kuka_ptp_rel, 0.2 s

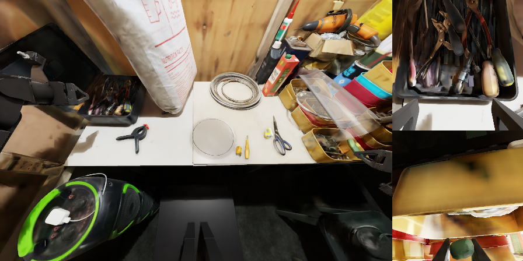R joints -59 102 110 -85 82 -13 -2, 343 -639 101, 61 -5 -79, 19 98 9, 19. L joints 6 -60 3 106 59 13 -65, 544 458 219, 67 0 -74, 1 -100 0, 67. Torso joints 48. Base. Camera 220 26 512, 51 -3 -86, -2 -100 2

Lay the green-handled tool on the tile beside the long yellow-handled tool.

R: PTP_REL {A1 2.08, A2 0.00, A3 -1.82, A4 -0.03, A5 -0.28, A6 -0.04, A7 0.29}
R: GRIP(0.0)
L: GRIP(67.5)
